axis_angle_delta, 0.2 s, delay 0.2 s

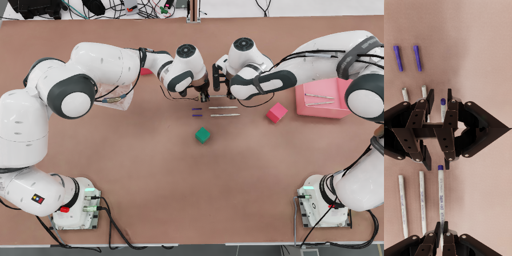R 456 -157 55, 0 0 -100, 100 2 0, 9. L 450 -49 46, 0 -25 -97, 100 2 0, 26. Camera -93 21 1040, 36 0 -93, -1 -100 -1

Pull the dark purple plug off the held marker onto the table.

right position: -0.2 -0.1 0.0; rotation: -0.19 0.86 -0.47 0.2; gripper: 0.0
left position: 0.0 0.0 0.1; rotation: -0.83 -0.17 0.53 0.1; gripper: 2.6
